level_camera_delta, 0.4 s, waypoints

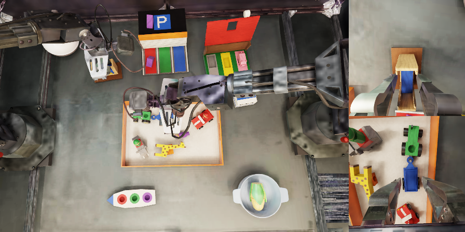R -42 669 156, -28 96 -2, -3 1 100, 41. L -243 684 319, 0 100 0, -17 0 99, 33. Camera 725, -2 98 22, 100 2 0

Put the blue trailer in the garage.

R499527500500500497501 L500500500500500500501
